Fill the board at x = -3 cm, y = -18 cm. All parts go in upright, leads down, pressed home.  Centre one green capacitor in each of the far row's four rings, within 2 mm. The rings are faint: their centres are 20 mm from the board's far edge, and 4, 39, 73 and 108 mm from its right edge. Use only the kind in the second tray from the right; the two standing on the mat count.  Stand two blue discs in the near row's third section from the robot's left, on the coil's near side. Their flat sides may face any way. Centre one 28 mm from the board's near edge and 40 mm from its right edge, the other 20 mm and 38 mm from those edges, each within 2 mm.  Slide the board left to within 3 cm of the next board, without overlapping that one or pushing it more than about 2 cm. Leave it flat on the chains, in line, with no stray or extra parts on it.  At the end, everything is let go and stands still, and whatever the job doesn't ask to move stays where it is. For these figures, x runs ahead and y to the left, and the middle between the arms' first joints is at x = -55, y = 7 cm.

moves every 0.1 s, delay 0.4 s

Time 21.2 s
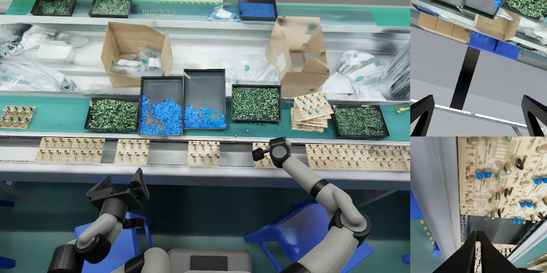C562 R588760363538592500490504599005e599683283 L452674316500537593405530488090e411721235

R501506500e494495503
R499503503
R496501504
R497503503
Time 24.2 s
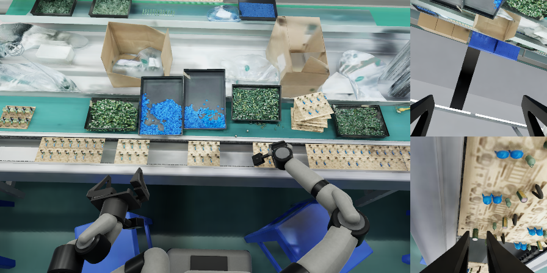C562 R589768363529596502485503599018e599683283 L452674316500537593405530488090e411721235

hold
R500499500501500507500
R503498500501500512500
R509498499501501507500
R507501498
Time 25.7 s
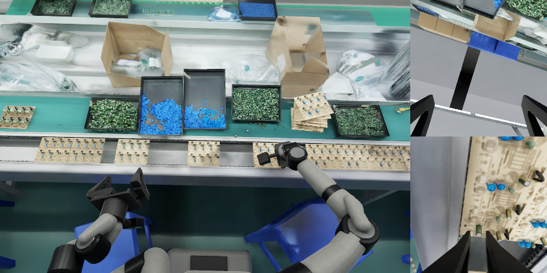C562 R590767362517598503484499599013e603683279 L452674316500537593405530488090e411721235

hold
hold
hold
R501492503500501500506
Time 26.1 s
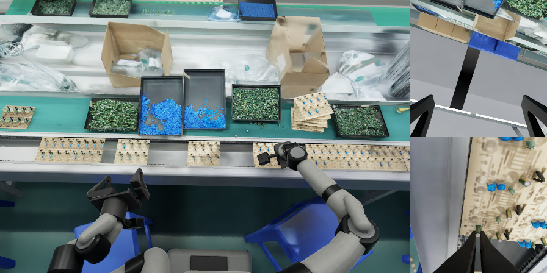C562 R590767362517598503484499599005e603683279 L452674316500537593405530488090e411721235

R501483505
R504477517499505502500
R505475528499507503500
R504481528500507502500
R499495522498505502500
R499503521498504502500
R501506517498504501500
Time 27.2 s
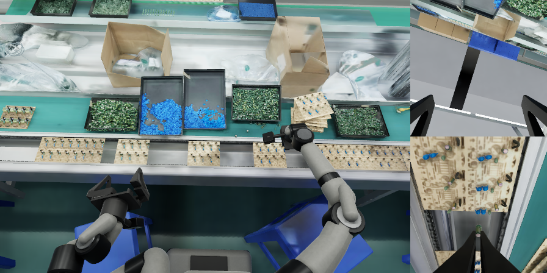C562 R594759378511599501500499600005e596686288 L452674316500537593405530488090e411721235

R500504502
R500506500
R501507499
R501505500
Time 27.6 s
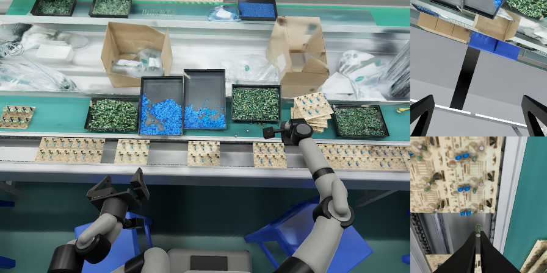C562 R595760382510599500502499600005e593689292 L452674316500537593405530488090e411721235

R501504501
R500502501
Re496497502
Re496496502
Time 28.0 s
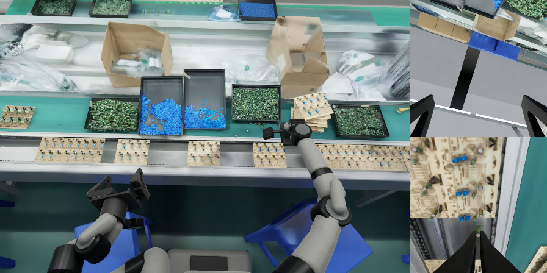C562 R594762382510600499503501600005e592690293 L452674316500537593405530488090e411721235

R499497502
R498495503
R498497502
R499498501
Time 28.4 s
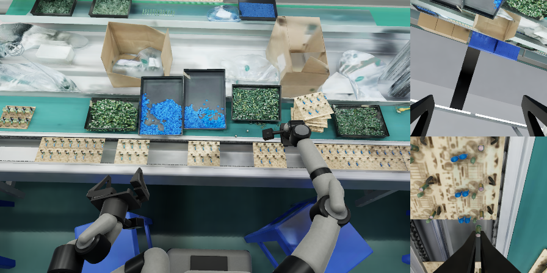C562 R595764381511599498503501600005e592690293 L452674316500537593405530488090e411721235

hold
hold
hold
hold
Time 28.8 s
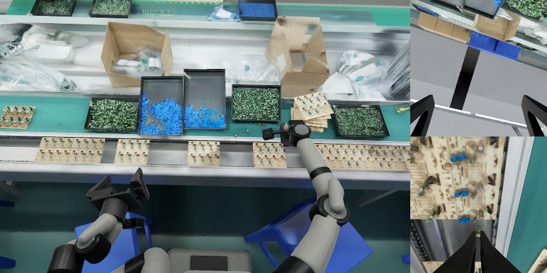C562 R595763382511599499503501600005e591690293 L452674316500537593405530488090e411721235

hold
R500503500
R500506500
R500508500
R500510499
R500510499
R501510499
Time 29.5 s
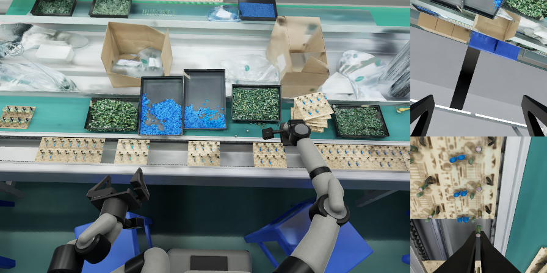C562 R595763382511599500502500600005e591690293 L452674316500537593405530488090e411721235

R501510499
R501510497
R501511496
R501511496
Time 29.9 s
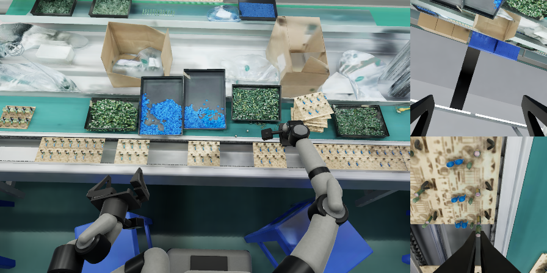C562 R594765382511599500503500600005e591691294 L452674316500537593405530488090e411721235

R502511495
R501510495
R502510495
R502510495
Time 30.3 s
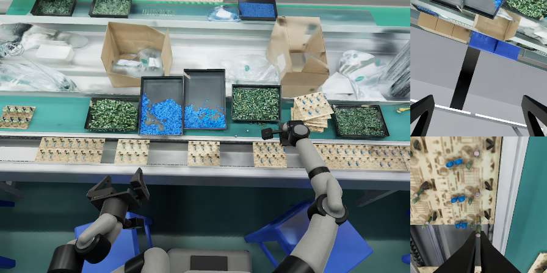C562 R594765383510599501503499600005e591691294 L452674316500537593405530488090e411721235

R502510495
R501510496
R501510496
R501502497
R499494500
R499492500
R499491500
R500492500
R500493500
R501495500
R501496500
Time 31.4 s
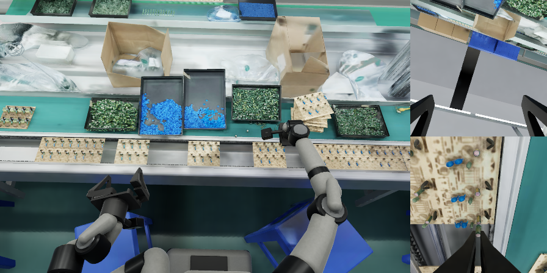C562 R594765383510599499503500600005e590691294 L452674316500537593405530488090e411721235

R501496500
R500496500
R500496500
R501497500
hold
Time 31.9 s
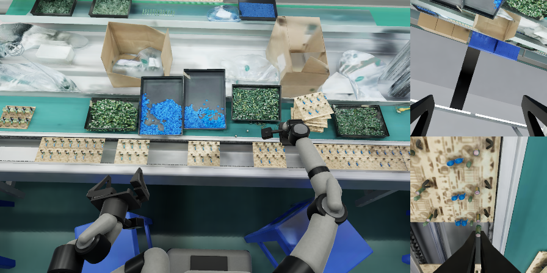C562 R594764383510599499503501600005e590690294 L452674316500537593405530488090e411721235

hold
hold
R501503499
R502506498
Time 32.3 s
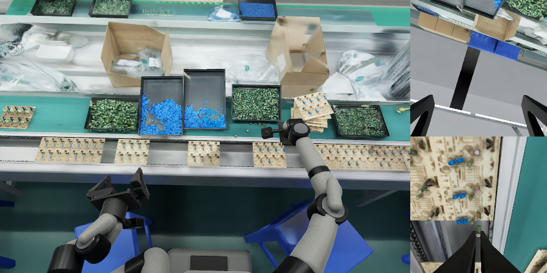C562 R594763383510599499503501600005e590690294 L452674316500537593405530488090e411721235

R502509499
R502511499
R502512499
R502508500
R502509500
R502512500
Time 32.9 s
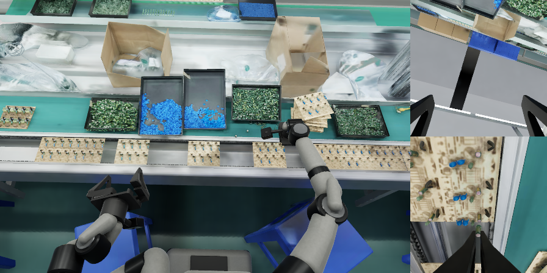C562 R594764382511599499502501600005e590690294 L452674316500537593405530488090e411721235

R502512499
R502512498
R502512498
R501512498
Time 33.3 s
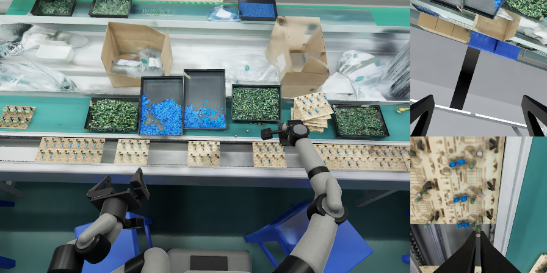C562 R594765383510599499502500600005e590691294 L452674316500537593405530488090e411721235

R501510497
R501505500
R501504500
R501503500
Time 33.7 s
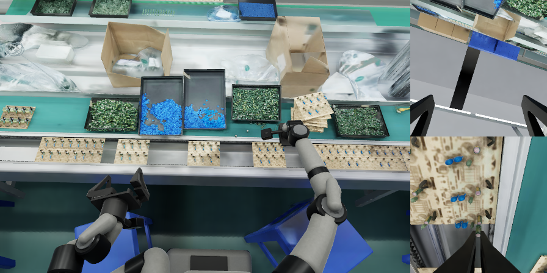C562 R594767382510599499502501600005e590692294 L452674316500537593405530488090e411721235

R500503499
R500503499
R500503499
R500502499
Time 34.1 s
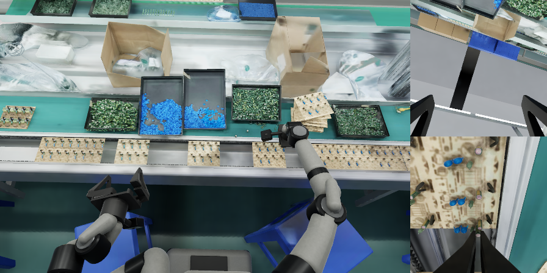C562 R594767382510599500502500600005e590692294 L452674316500537593405530488090e411721235

R500502499
R500502499
R500502499
R500502499
R500502499
R500500499500500500515
R500498500499500500515
R500491500500500500509
R500484500
R494470506502503505500
R491456514505508509500
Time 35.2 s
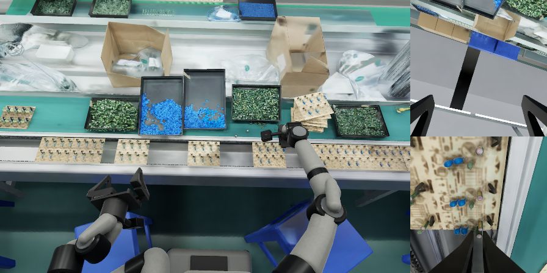C562 R594768382511599500502500600018e590692294 L452674316500537593405530488090e411721235

R489458519508511512500
R488468518508511513500
R488480518507512514500
R486482521508512515500
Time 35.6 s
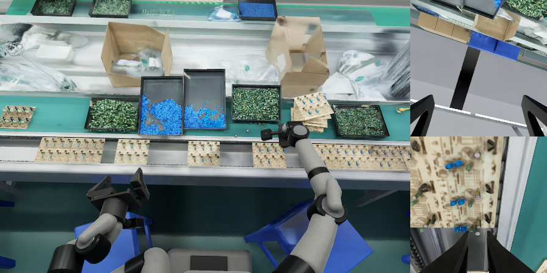C562 R592762384506600501506498600018e591691294 L452674316500537593405530488090e411721235

R481483523509511515500
R476485524508510515500
R476486525508511515500
R477487526508512514500
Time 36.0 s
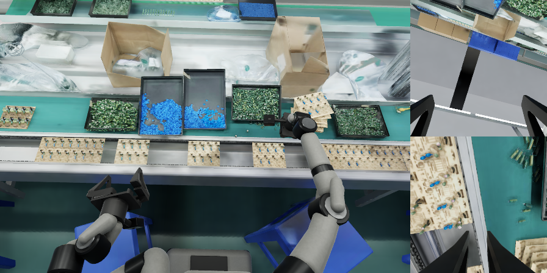C562 R589753391489599513524490597018e590689295 L452674316500537593405530488090e411721235

R475489526508511515500
R474489527508510515500
R475491526508510515500
R475492526508511515500
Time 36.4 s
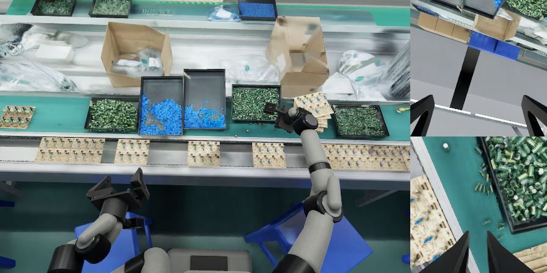C562 R581749401474593527542486590018e587692298 L452674316500537593405530488090e411721235

R474493525508511515500
R475494524507511515500
R477494523507511515500
R478496522508510515500e490515505
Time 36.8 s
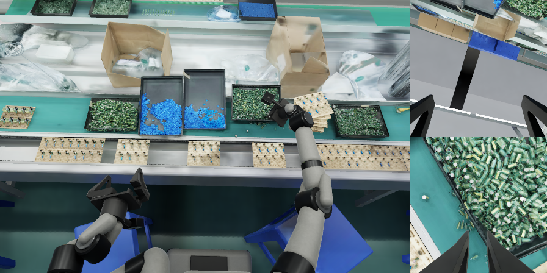C562 R573747412462582543558485580018e582696301 L452674316500537593405530488090e411721235

R479497519508510516500e495519503
R482499517508511515500
R483500516507509513500
R485499514506507511500
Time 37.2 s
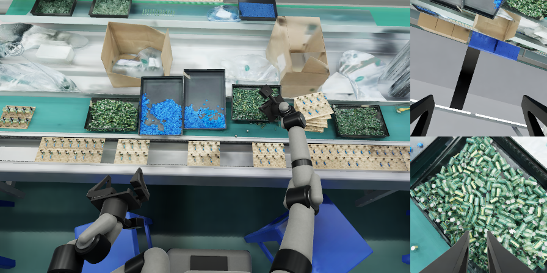C562 R566747421456568558573490568018e577701304 L452674316500537593405530488090e411721235

R487499511505505509500
R492499508503504506500
R497500505502502503500
R498499503
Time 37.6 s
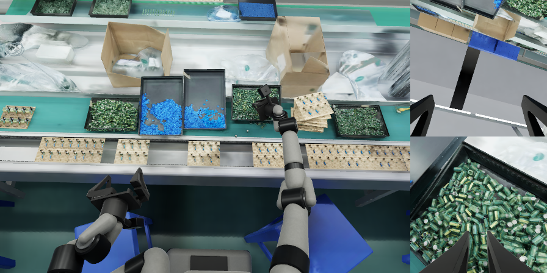C562 R560749427454554570582497557018e575707305 L452674316500537593405530488090e411721235

R499499502
R501500502
R500500502
R498500502
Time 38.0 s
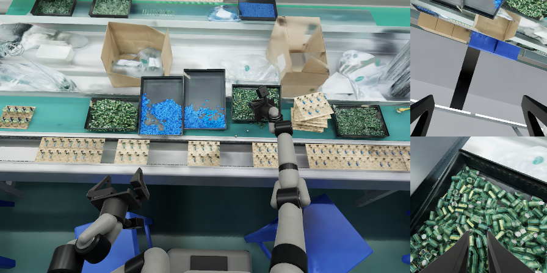C562 R558752429453550573584500554018e572710306 L452674316500537593405530488090e411721235

R496498501
R496495501
R498492501
R499491502
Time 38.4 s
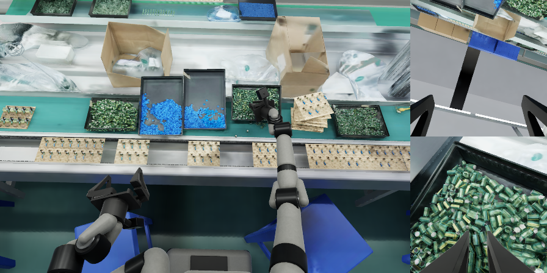C562 R559755429454550573585500553018e571710306 L452674316500537593405530488090e411721235

R499491502
R501490502
R500494501
R501493502
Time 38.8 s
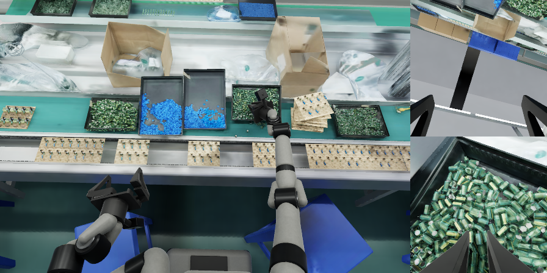C562 R558756429454551573584500554018e570711306 L452674316500537593405530488090e411721235

R501496501
hold
hold
hold
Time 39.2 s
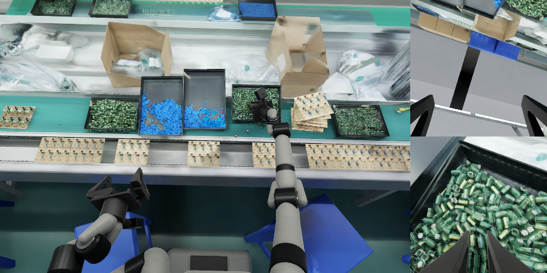C562 R558754429453549573584501554018e570710307 L452674316500537593405530488090e411721235

hold
R500504499
R502506498
R503509498
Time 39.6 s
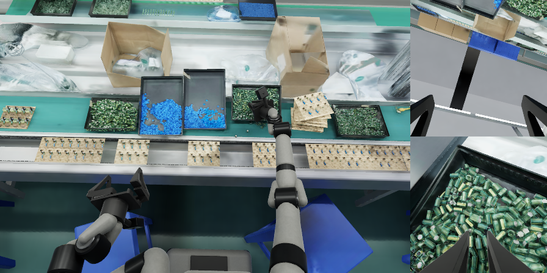C562 R558754429453549573584500554018e570710307 L452674316500537593405530488090e411721235

R505509498
R503510499
R503510499
R501510499
R497508499
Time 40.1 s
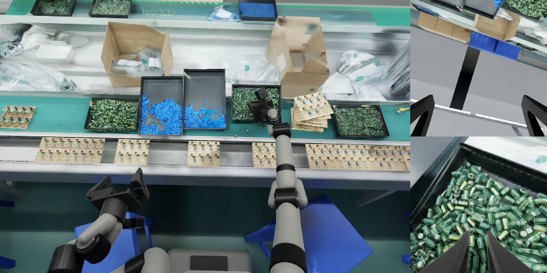C562 R559755429453549573584500554018e570711306 L452674316500537593405530488090e411721235

R497507498
R497507498
R499507498
R499507498
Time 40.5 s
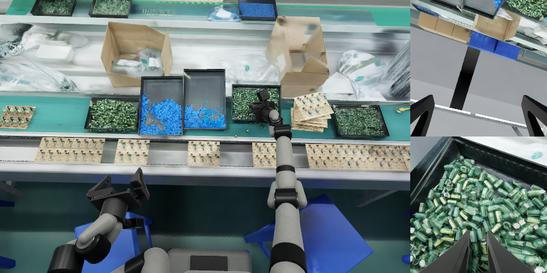C562 R560756429454549574584499554018e570712306 L452674316500537593405530488090e411721235

R499506498
R500506498
R500506498
R501506498
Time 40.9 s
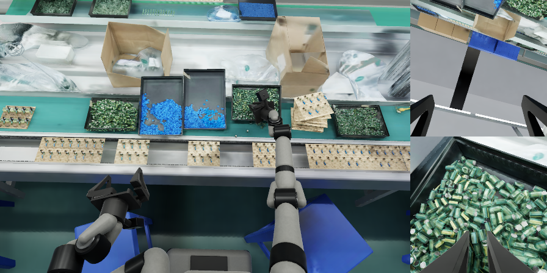C562 R560756429453548574584499554018e570712306 L452674316500537593405530488090e411721235

R501506498
R501505499
R501505499
R501505499
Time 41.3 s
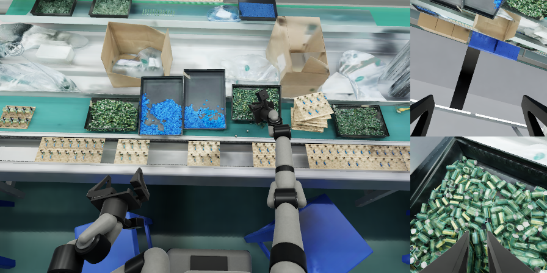C562 R559756429453549574584499554018e570712306 L452674316500537593405530488090e411721235

R501505499
R501505499
R501505498
R501504498
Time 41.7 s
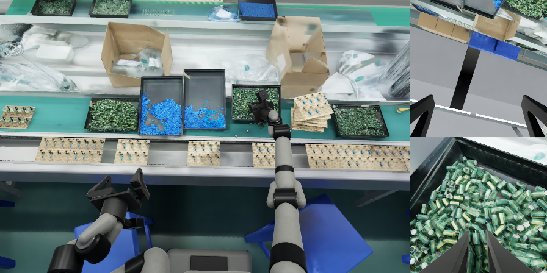C562 R559756429453548574584500554018e570712306 L452674316500537593405530488090e411721235

R501504498
R502504499
R501504499
R502504499
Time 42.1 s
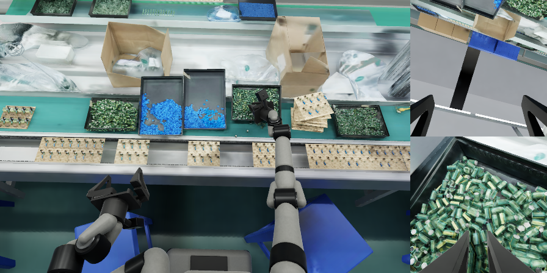C562 R559756429453549574584499554019e570712306 L452674316500537593405530488090e411721235

R502499499
R501494499
R501493499
R504487501
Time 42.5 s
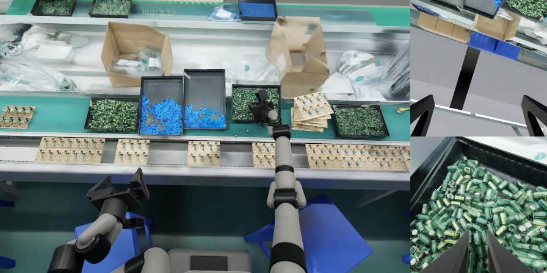C562 R559756429453548574584500554018e570712306 L452674316500537593405530488090e411721235

R504487503
R505487504
R503487504
R502487504
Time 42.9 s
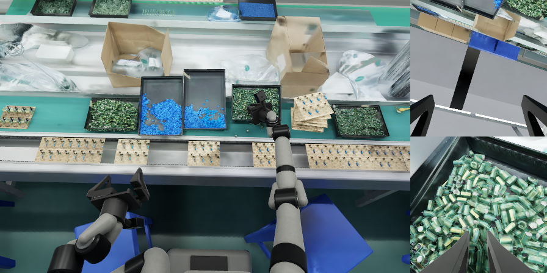C562 R557758427452551572584501555018e571711306 L452674316500537593405530488090e411721235

R503487505
R502487505
R500489504
R499493502
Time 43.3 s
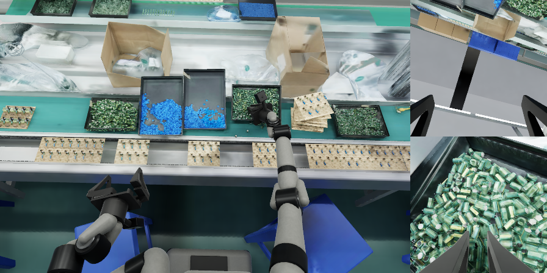C562 R558758427453551572584502554018e572710306 L452674316500537593405530488090e411721235

R499496501
R499497501
R499498501
R499498501
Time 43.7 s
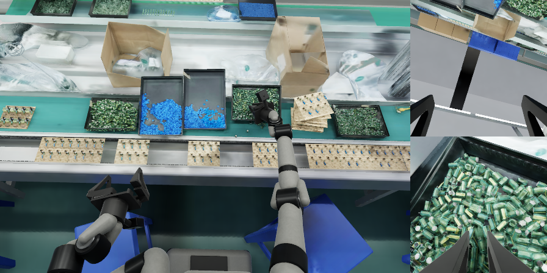C562 R559756428453550573584501554018e572710306 L452674316500537593405530488090e411721235

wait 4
R500493500
R500486500
R507480499500507500500
R516480498500515499500
R523487496499518499500
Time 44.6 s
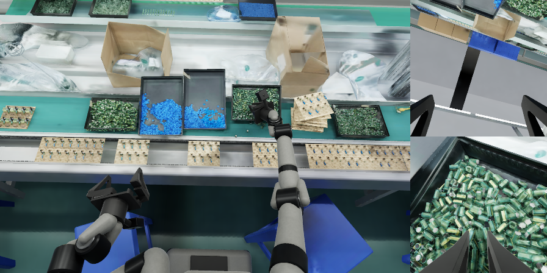C562 R558755428453550573584501554018e573709305 L452674316500537593405530488090e411721235

R526494495499519499500
R524503492498519500500
R522508491497518500500
R524508492498518500500
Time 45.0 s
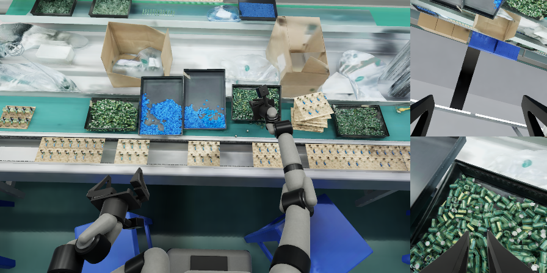C562 R561745428465548580592500540018e579708303 L452674316500537593405530488090e411721235

R524506493499518500500
R523507493498518500500
R523508493498518501500e496518499
R519509494499518501500e472554500
